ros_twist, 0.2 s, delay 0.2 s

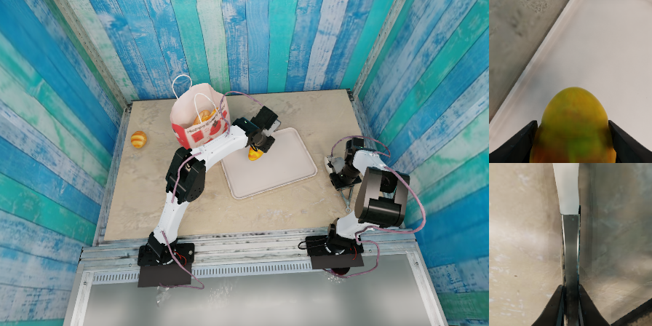R 218 -366 25, 0 1 -100, 22 -97 -1, 9. L 397 -78 115, 43 -26 -86, -65 -75 -10, 45. Camera -190 11 980, 49 -1 -87, -5 -100 -2

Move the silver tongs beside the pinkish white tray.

right_twist: {linear: {x: 0.002, y: 0.000, z: 0.000}, angular: {x: 0.00, y: 0.00, z: 0.00}}
right_gripper: {position: 0.000}
left_twist: {linear: {x: 0.000, y: -0.011, z: -0.138}, angular: {x: 0.14, y: 0.17, z: -0.01}}
left_gripper: {position: 0.000}
